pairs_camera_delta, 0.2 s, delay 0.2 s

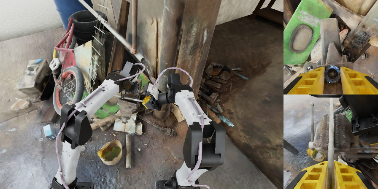R 15 41 735, -83 20 52, 22 -74 63, 8. L -51 -41 843, 18 6 98, 94 27 -19, 23. Camera 1204, 1 -63 -77

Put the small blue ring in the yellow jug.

R: position x=+0 y=+0 z=+0 rotation rx=+0.0 ry=-0.1 rz=+0.0 grip=-8 | L: position x=-3 y=-12 z=-37 rotation rx=-1.7 ry=-0.5 rz=+0.3 grip=-23
